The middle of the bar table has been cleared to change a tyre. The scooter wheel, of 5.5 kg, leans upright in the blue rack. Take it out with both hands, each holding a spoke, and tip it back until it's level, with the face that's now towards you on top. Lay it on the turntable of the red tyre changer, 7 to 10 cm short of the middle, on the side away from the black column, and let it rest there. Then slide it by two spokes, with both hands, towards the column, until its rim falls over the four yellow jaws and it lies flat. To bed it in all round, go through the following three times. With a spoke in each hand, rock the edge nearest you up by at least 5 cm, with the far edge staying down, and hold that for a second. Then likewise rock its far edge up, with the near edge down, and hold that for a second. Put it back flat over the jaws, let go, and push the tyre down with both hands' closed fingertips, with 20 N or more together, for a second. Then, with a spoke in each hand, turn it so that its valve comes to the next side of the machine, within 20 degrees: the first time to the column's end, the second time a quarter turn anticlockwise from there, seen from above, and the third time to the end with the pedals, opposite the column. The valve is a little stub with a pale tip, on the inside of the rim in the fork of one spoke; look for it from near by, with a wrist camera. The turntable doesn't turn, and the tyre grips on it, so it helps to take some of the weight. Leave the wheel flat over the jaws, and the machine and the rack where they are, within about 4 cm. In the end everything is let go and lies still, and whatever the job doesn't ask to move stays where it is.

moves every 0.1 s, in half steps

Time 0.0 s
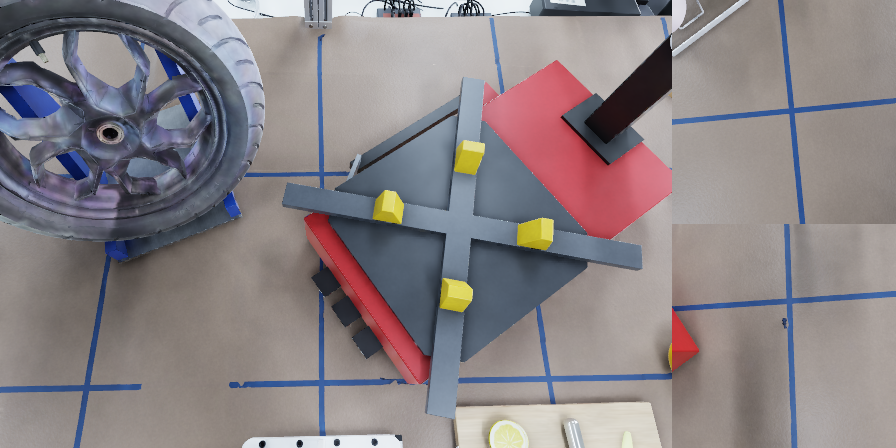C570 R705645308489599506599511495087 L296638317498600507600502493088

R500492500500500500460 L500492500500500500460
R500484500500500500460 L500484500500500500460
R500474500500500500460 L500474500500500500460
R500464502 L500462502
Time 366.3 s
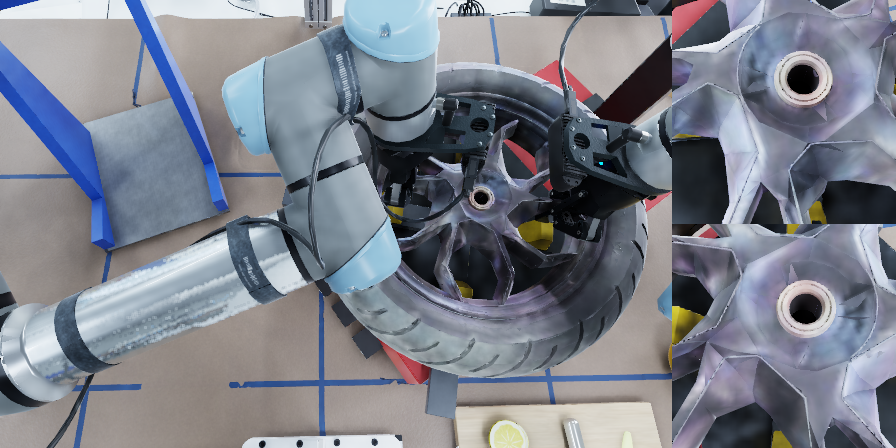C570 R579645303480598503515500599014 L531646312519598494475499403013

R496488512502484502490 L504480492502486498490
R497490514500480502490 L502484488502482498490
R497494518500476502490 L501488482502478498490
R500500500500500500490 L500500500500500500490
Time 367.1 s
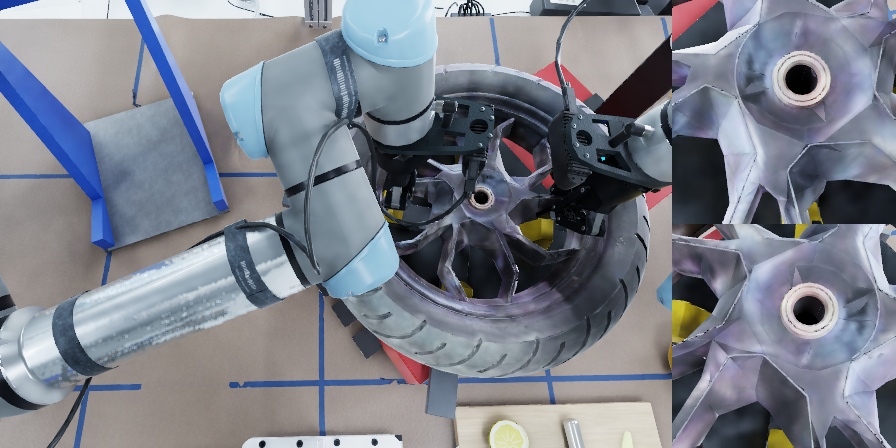C570 R579644304480598502509500600014 L531646311519598494477499403013

R497500462 L508492542
R496500458 L508492550
R496500448 L508490556
R494498438 L508488560
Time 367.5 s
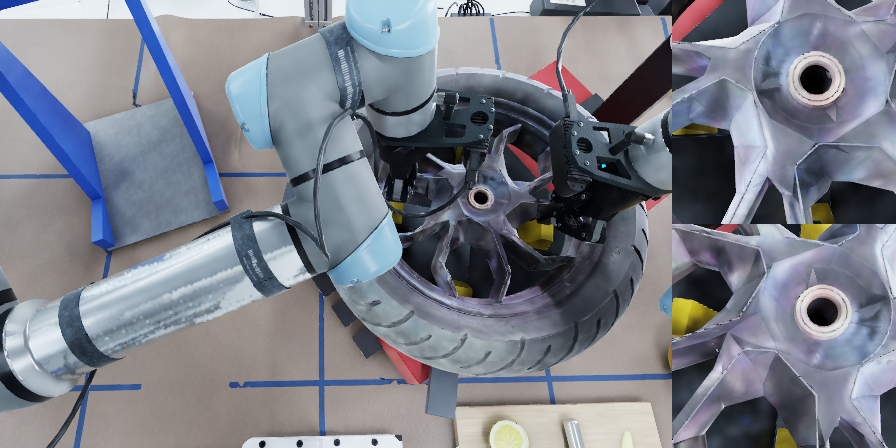C570 R579645302480598502510500599014 L531647314519598494477498403014

R494498438 L508488560
R493498428 L509486572
R492496432 L509484588
R492496434 L510480602
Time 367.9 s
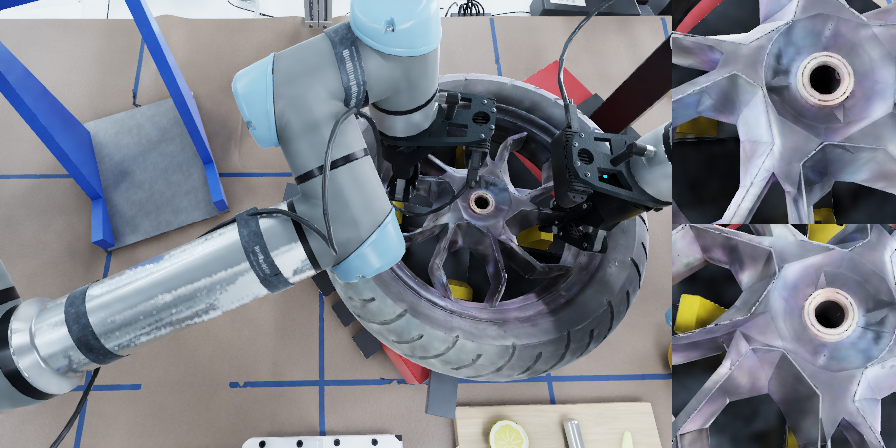C570 R579646300481598502511500599016 L532648315519598493477497403015

R489496420 L505480586506498500485
R489494418 L505480580504498500485
R487490406500494504486 L507480582504498500486
R483486405500494504486 L503476576506498500490
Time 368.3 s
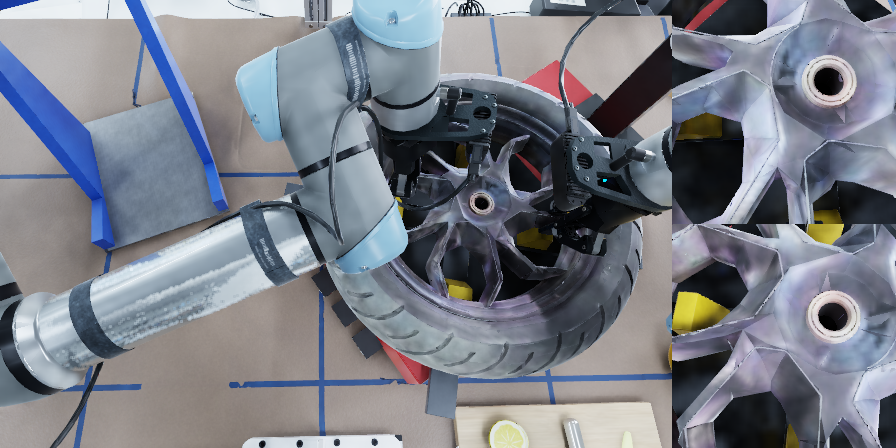C570 R580646299481598503511499599016 L533648316519598492476497403016

R485488422498494504485 L501478572506496500490
R489486430498494502484 L501476572506496500490
R490488440496494502483 L499478578506496500490
R490488446496494502490 L497476572508496500490
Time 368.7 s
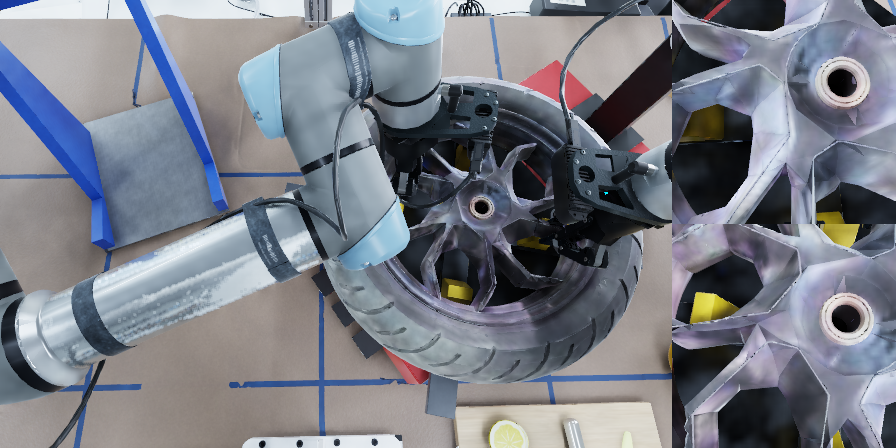C570 R579646295481598504511498599019 L533648316520598491476496403018

R490490452496496502490 L494476568508496500490
R491494460496496502490 L496478568506496500490
R491496462496496502490 L496478564508498500490
R491496460496496502490 L494480548508498500480
